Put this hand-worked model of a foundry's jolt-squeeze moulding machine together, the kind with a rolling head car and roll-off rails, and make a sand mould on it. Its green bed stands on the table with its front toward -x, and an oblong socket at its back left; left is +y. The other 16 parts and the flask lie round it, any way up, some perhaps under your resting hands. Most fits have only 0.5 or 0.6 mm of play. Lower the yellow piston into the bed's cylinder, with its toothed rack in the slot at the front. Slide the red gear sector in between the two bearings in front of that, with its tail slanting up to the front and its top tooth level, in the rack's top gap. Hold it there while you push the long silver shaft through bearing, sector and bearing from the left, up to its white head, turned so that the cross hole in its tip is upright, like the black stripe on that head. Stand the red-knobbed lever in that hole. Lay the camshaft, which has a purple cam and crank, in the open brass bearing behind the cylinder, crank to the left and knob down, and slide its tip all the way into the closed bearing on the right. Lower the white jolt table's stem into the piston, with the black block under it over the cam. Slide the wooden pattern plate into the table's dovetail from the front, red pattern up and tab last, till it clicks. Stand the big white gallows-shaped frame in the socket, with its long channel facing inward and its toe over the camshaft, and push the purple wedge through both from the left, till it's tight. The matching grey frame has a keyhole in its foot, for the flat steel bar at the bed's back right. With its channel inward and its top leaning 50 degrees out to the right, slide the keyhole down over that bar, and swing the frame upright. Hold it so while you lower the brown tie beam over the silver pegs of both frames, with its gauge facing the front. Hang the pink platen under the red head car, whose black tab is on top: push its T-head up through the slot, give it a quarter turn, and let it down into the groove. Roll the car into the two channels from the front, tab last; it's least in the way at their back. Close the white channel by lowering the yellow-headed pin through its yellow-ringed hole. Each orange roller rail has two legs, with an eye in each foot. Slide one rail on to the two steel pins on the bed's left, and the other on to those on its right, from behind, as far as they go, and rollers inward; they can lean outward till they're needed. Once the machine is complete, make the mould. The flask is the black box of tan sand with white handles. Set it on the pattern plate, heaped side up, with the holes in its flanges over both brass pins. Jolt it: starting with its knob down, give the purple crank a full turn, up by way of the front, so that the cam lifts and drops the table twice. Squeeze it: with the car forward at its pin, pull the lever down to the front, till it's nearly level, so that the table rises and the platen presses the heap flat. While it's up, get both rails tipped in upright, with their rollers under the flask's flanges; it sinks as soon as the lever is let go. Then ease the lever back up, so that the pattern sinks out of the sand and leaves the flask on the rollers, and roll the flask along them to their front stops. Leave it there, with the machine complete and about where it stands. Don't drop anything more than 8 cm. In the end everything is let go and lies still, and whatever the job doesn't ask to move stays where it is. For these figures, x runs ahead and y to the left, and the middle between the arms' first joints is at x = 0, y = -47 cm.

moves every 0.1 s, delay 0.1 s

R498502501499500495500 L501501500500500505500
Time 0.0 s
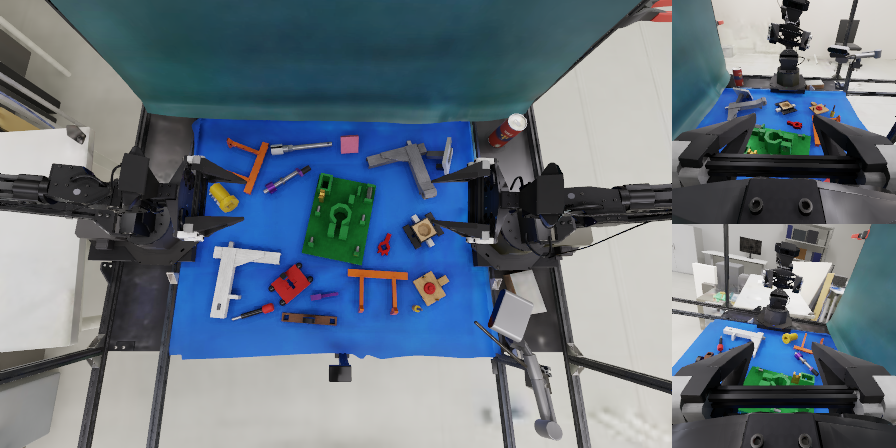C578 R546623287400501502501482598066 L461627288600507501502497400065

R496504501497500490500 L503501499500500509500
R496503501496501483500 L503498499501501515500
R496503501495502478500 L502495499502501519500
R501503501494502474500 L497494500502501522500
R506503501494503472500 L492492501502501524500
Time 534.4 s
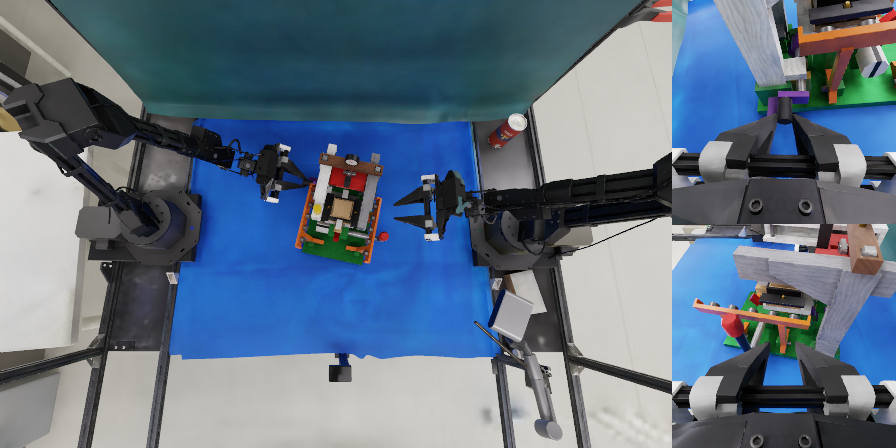C578 R539669294409542501500499600028 L483688318586549491480517404015

L498507497
L498506495
L498507495
L498507495
L497508494
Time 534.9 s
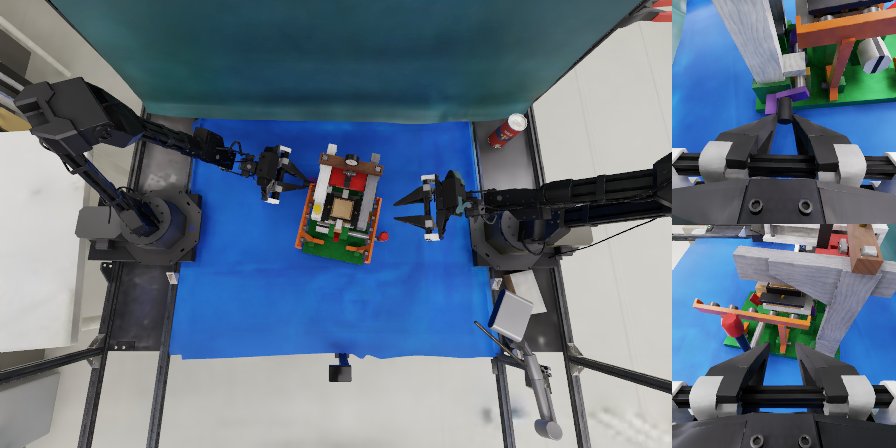C578 R539669294409542501500499600028 L483690318587549491479518404015

L496508492
L496508491
L496507492
L496507492
L496505492
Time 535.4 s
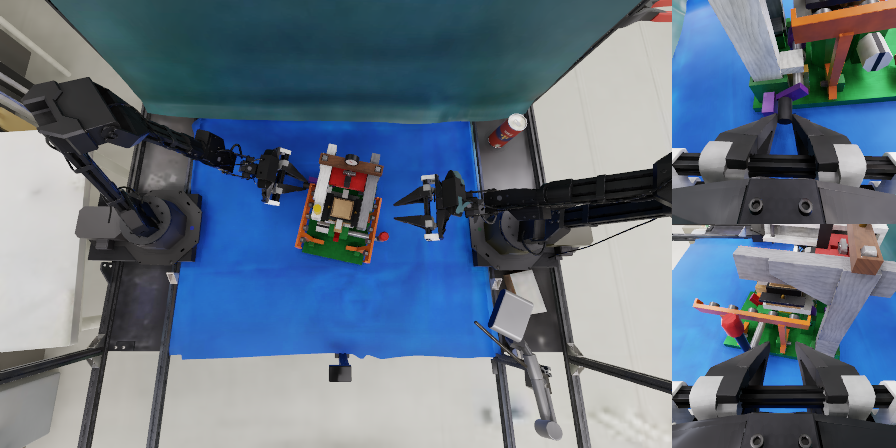C578 R539669294409542501500499600028 L483692318587548491480519404015

L496506492
L496505492
L496505492
L497505493
L496505492
L497504494
L497503495
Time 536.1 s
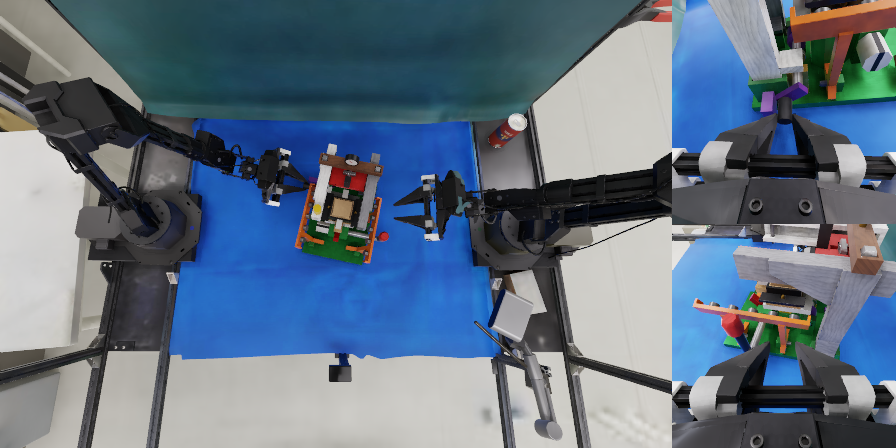C578 R539669294409542501500499600028 L483692317587548492481518404015

L498503495
L498502496
L498503496
L499501498
L499501497
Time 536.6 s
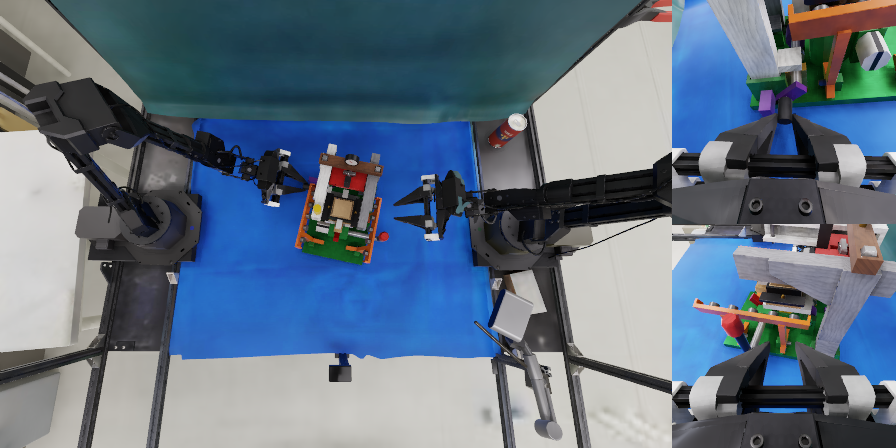C578 R539669294409542501500499600028 L483692317587549492481517403015

L499501498
hold
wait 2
L499501497
L499502496
L499503494
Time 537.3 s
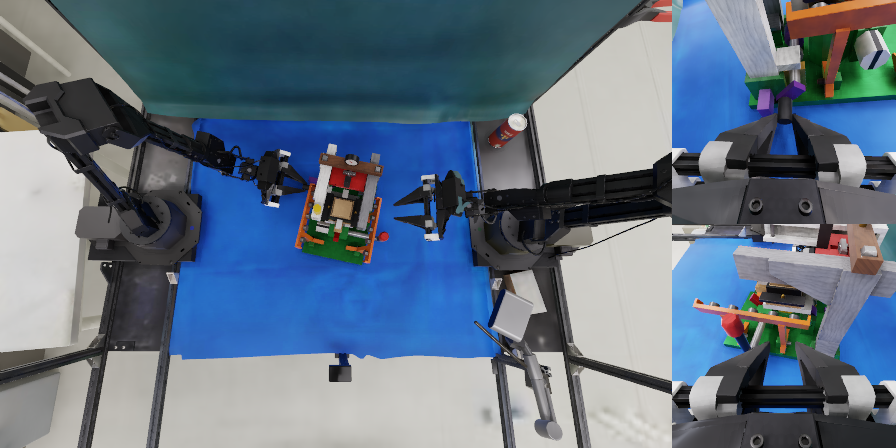C578 R539669294409542501500499600028 L483693317587549492481517403015

L499503493
L499503491
L499503491
L499503489
L499501489
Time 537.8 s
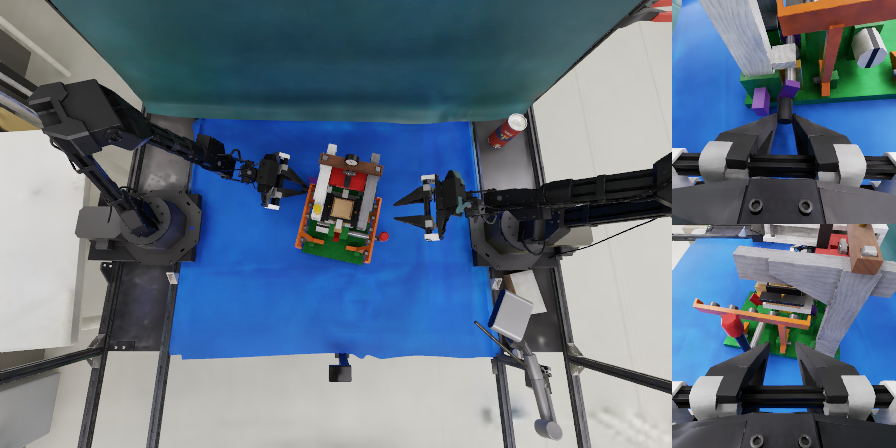C578 R539669294409542501500499600028 L482694313586550491480517403015

L501498497
hold
L502498501
L502499500
L501499501
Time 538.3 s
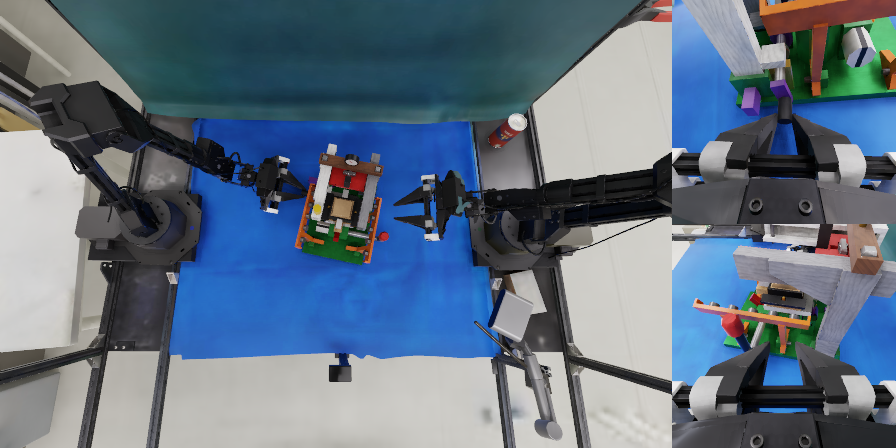C578 R539669294409542501500499600028 L482694313586550491480517403015

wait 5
L501498500
hold
L502498500
hold
hold
L501499501
hold
hold
L502499501
L503499502
L503500502
L503500502
L502500501
L503499502
L503500503
L502500502
L502500502
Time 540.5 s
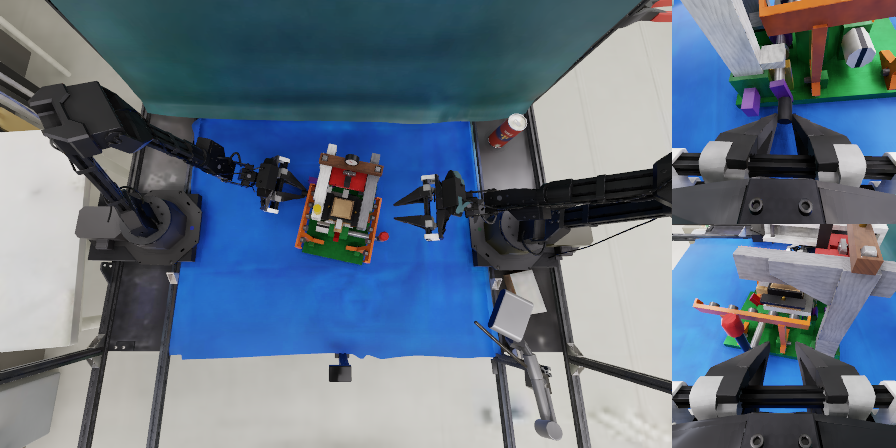C578 R539669294409542501500499600028 L482694313586550491480517403015

L502499502
L501500502
L501500502
hold
L501500502
L501500502
L502499503
L502499502
hold
L501500502
L501499502
L501500502
L502500502
hold
L502500502
L501500501500500500516
L500500500500500500516
L501500501500500500512
hold
L499499502
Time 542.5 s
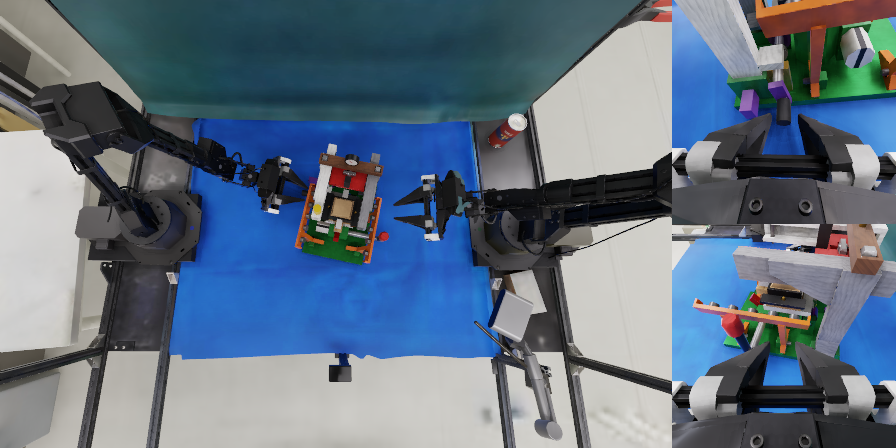C578 R539669294409542501500499600028 L483694312586550490479517404030

L499499502
L499499502
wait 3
L491495502
L482489502501500500500
L476483502507502501500
L474479501514503502500
L478476500523504505500
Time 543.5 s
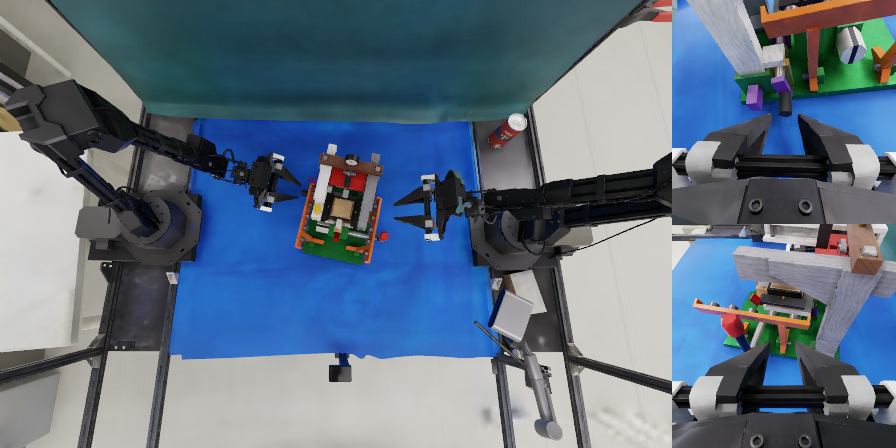C578 R539669294409542501500499600028 L477690313586551491478521405030

L483473499530506505500
L489468496533507505500
L492465495533507505500
L496457495535508505500
L499452495537508506500
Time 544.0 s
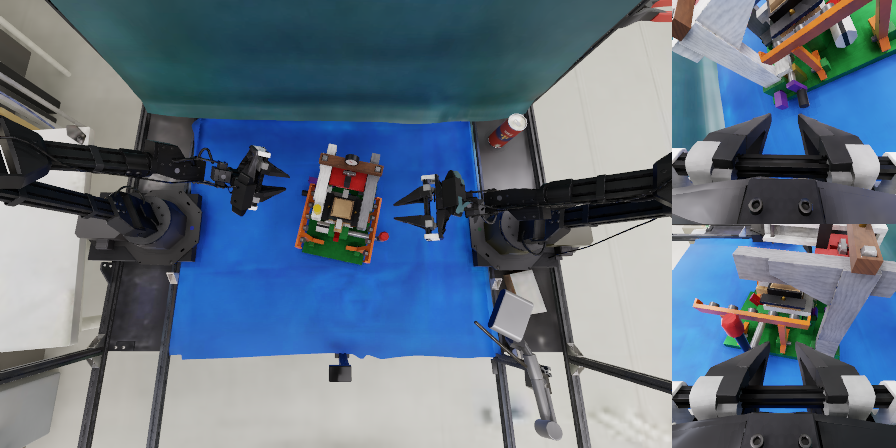C578 R539669294409542501500499600028 L471673313582556512466565432030

L508444494536509508500
L517437493533509510500
L524441494528508514500
L528447493523507517500
L530458493517506519500
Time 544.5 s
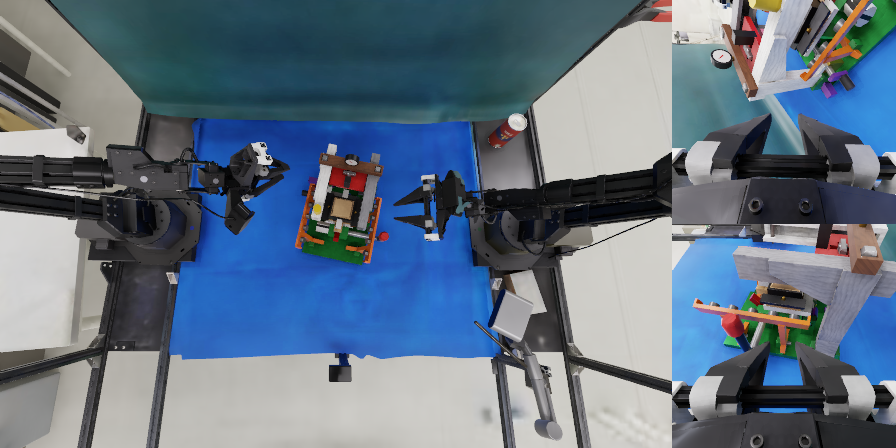C578 R539669294409542501500499600028 L477648311575559530445581479030

L531467493513505520500
L532475493510505521500
L532479493508505521500
L532485492506505521500
L531488492505505521500
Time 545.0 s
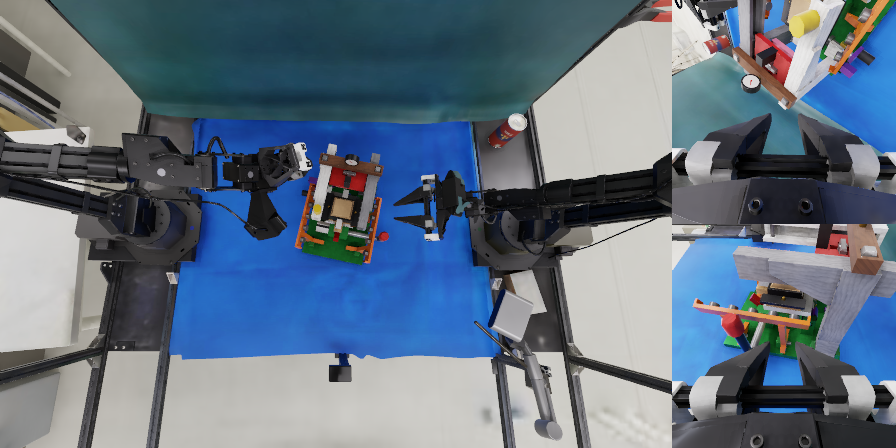C578 R539669294409542501500499600028 L488638309558574535422563496030

L530494492503506522500
L529498493502506522500
L527501494500507522500
L525503493499507522500
L523507494498508522500
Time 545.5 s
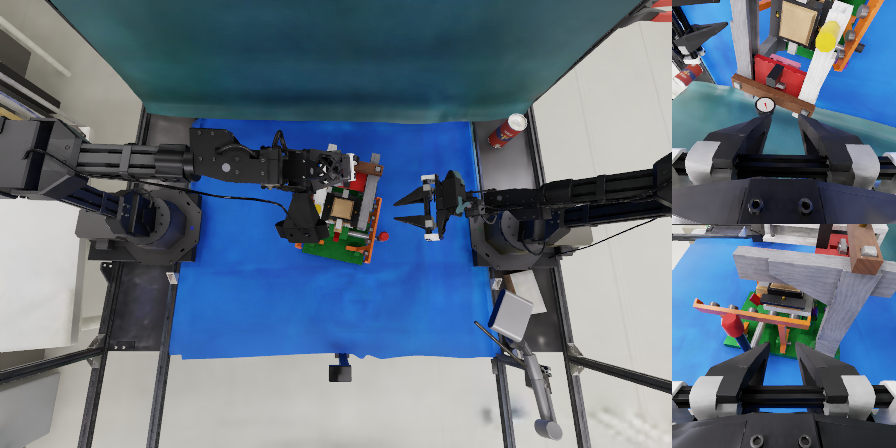C578 R539669294409542501500499600028 L502638306530590533405529508030

L521508497497508521500
L516509498496508518500
L512507500496506515500
L508503502497504511500
L504501502497503508500
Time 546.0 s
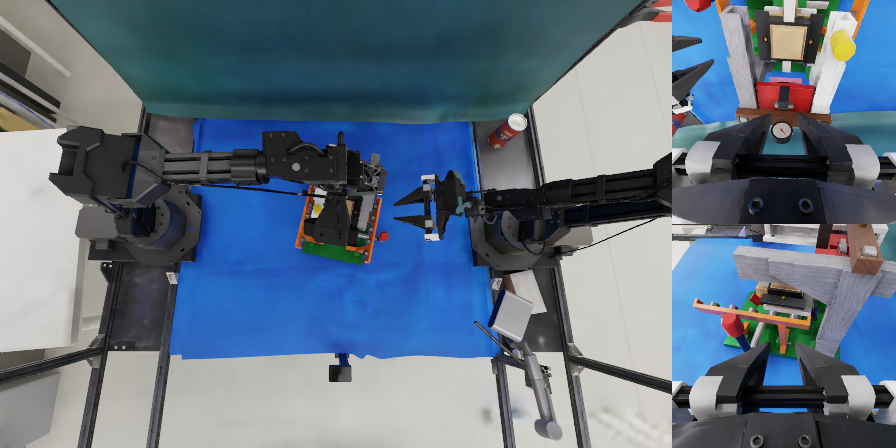C578 R539669294409542501500499600028 L509644304507596527402502519030

L502498501498502504500
L501495501
L500494501
L500494502
L500494501
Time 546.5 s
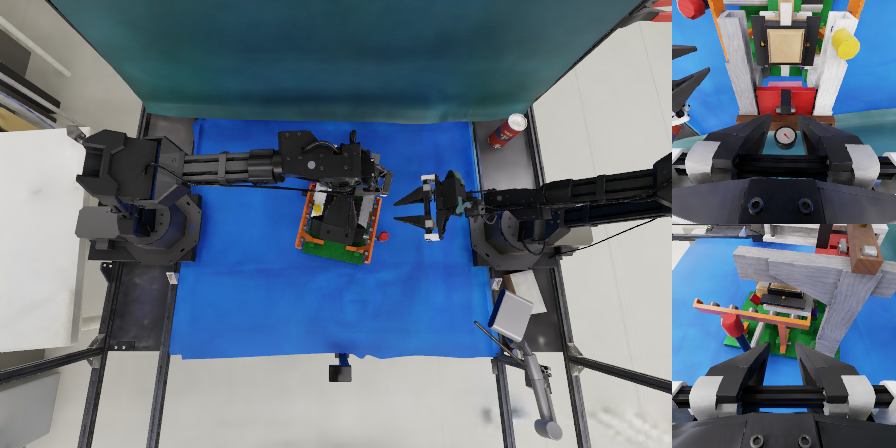C578 R539669294409542501500499600028 L509645304504597525402499520030

L499493501
L500496501
L500496502
L500497501
hold
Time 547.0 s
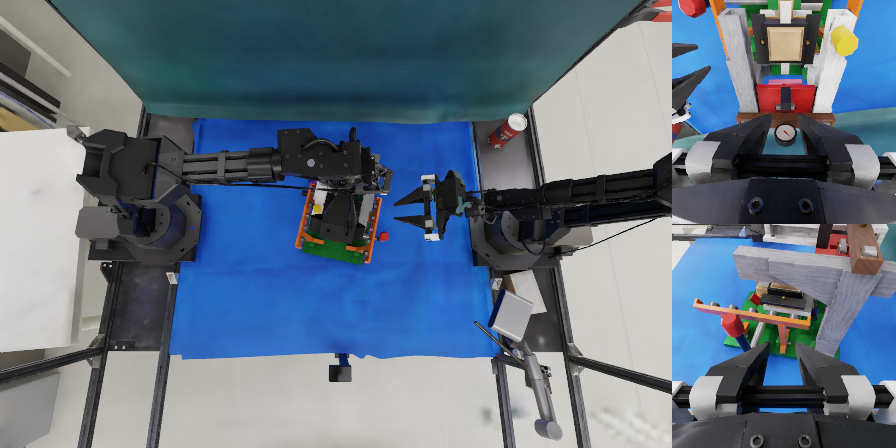C578 R539669294409542501500499600028 L509644305504597525402499520030

hold
L499498500
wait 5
L500507501
L500514502
L499516503
L498514503
L498513503
